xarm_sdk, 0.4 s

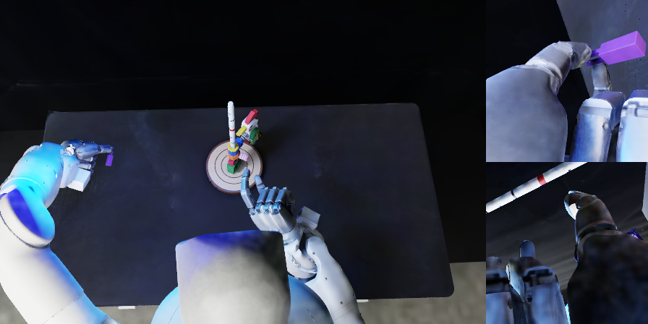R 407 -34 259, 98 21 2, 10 -35 -93, 54, tips -53 -63 203, -51 -128 203, -26 -75 100, -5 -78 94, 13 -85 83. L 534 362 131, 25 -77 -58, 23 63 -74, 10, tips -39 86 192, -40 104 193, -25 76 99, -4 79 94, 15 84 84. Camera 67 -8 1231, 36 0 -93, -1 -100 -1
right.set_servo_cartesian([406.7, -34.2, 259.2, -88.5, -21.0, -78.6])
right.set_gripper_position(474)
right.move_thumb(-52.5, -63.1, 203.2)
right.move_index(-50.8, -128.1, 203.3)
right.move_middle(-25.7, -75.5, 100.0)
right.move_ring(-4.7, -78.0, 93.8)
right.move_little(13.4, -84.8, 83.4)
left.set_servo_cartesian([534.4, 362.3, 131.0, -128.2, 19.9, -176.9])
left.set_gripper_position(91)
left.move_thumb(-38.8, 86.0, 191.8)
left.move_index(-39.9, 104.0, 192.7)
left.move_middle(-24.5, 76.5, 99.5)
left.move_ring(-4.3, 78.6, 94.1)
left.move_little(14.8, 84.2, 84.0)

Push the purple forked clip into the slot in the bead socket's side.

right.set_servo_cartesian([406.6, -34.1, 259.3, -88.5, -21.0, -78.6])
right.set_gripper_position(490)
right.move_thumb(-52.5, -63.5, 203.1)
right.move_index(-50.5, -127.2, 203.2)
right.move_middle(-25.7, -75.4, 100.1)
right.move_little(13.4, -84.9, 83.4)
left.set_servo_cartesian([531.1, 341.9, 138.0, -124.5, 19.2, -174.8])
left.set_gripper_position(0)
left.move_thumb(-38.8, 85.9, 191.9)
